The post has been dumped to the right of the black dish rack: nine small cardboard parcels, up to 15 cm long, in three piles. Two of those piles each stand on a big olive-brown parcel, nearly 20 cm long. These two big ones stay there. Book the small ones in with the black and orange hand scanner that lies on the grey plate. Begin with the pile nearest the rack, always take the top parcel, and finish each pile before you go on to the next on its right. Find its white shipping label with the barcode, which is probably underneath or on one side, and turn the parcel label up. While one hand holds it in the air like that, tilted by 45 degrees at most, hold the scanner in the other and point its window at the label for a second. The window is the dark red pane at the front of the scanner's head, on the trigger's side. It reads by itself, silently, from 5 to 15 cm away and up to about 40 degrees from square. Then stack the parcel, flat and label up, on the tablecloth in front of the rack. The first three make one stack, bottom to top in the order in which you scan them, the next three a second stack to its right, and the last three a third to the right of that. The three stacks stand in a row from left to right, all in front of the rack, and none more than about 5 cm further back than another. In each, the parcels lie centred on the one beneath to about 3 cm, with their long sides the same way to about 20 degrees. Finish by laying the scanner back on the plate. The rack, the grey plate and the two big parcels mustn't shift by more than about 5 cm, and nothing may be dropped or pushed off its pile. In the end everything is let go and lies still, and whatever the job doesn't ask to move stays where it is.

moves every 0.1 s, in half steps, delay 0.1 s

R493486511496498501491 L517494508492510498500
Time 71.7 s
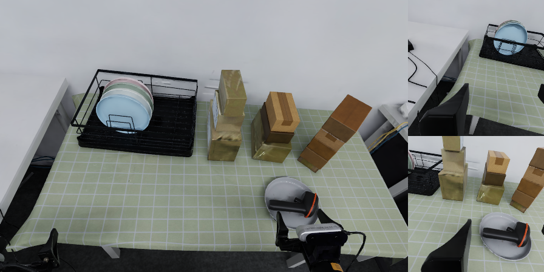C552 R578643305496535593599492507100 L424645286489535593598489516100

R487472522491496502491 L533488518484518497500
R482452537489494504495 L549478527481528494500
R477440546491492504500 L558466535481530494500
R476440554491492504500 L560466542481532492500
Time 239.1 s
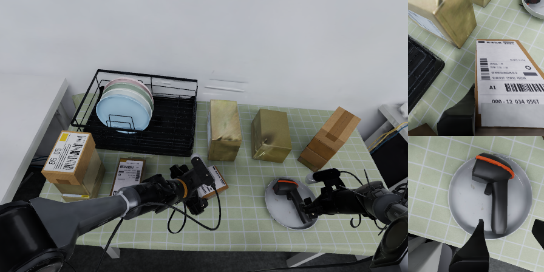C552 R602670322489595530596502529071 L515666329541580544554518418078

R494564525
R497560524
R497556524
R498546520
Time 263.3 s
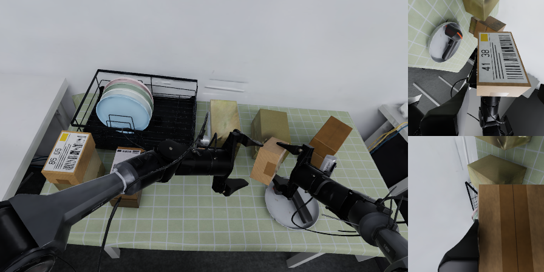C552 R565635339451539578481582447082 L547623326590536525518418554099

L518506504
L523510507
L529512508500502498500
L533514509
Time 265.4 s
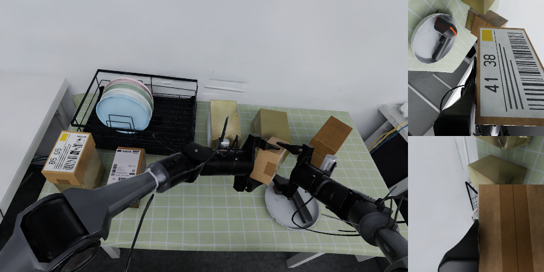C552 R565635340451539578482583447082 L559627330591532525514418556083

L501502496
hold
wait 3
R500500500500500502518
R500500500500500500518
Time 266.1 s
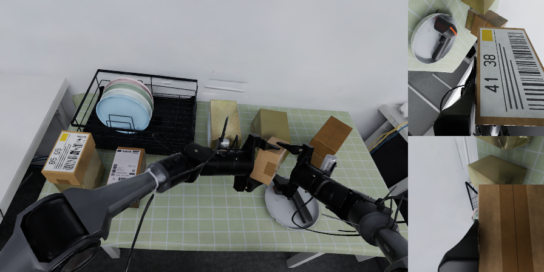C552 R565635340451539578482583447084 L559627330591532525514418556083

R498500500500500500515
L498494502
L497490503
L499490504
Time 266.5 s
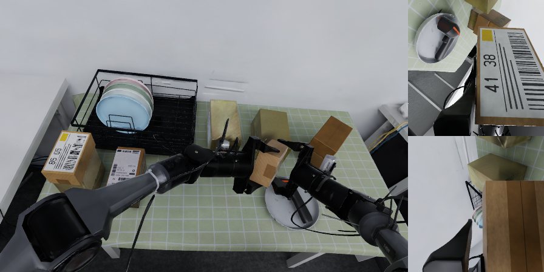C552 R564635339450539578480582447099 L560629329591533523515419556083

L499492504
L499492504
R504502501 L499492504
R513496487 L499492504
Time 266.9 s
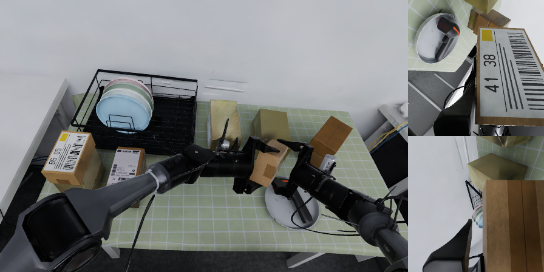C552 R564635339450539578481583447099 L560629329591533523515419556083

R521488472 L500492502
R528482455 L498494502
R529480445
R531484441497494497500
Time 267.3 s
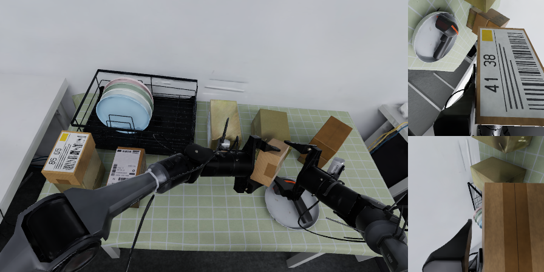C552 R569631335452538579481584449099 L560628329592532524514418556083

R533488444496492491500 L498504502
R536504457495488476500
R538514469496482464500
R536526477497476458500
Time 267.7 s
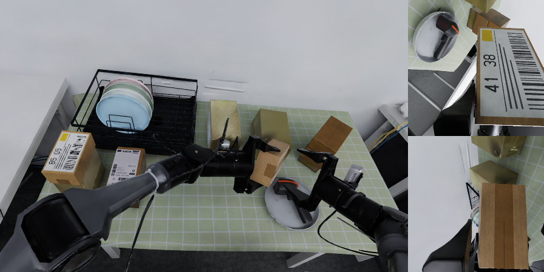C552 R575630328453543577492585448099 L560628329592533523515419556083

R531530482497472456500
R528536484495470458500
R526538485495470460500
R528540486495468460500 L490508500508506508490
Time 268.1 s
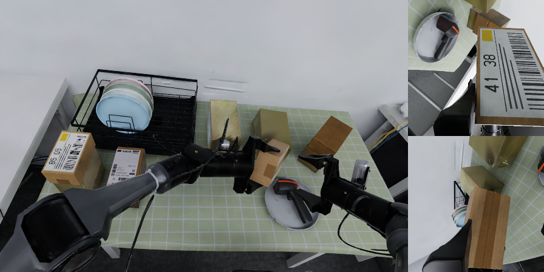C552 R580634326453554570520584449099 L560628329592533524515418556083

R530540486495468460500 L480518498517512514490
R531540489497468460471 L471528493526520522490
R531542489497466458471 L463532492531526525490
R531542489497466458483 L462534487533530528490
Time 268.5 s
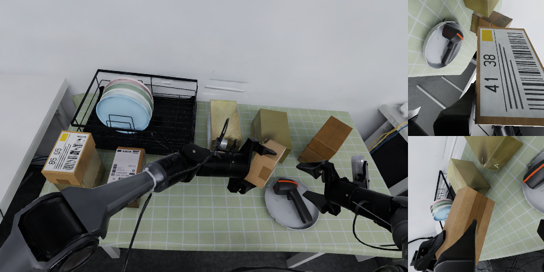C552 R584639324454565561549575456071 L555633329589540520529414543083

R531542489495466458500 L462534485533530528490
R531542489495466460500 L462536485533530528490
R531542489495466460500 L460536487533530528490
R531542489497464460500 L459536489532530530490
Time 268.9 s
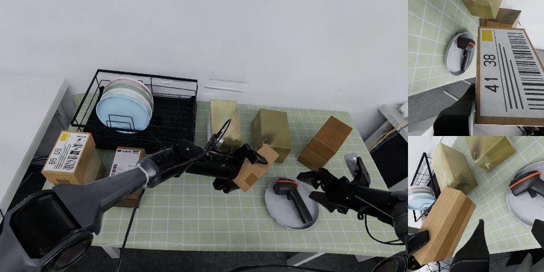C552 R588644323459575552571562467070 L549639327585550514547414522083

R533540489497464460500 L457536488530530529490
R535540489497464460500 L457536488530530529490
R535540489497464460500 L457536490530530529490
R535540489495464460500 L457536492530530529490
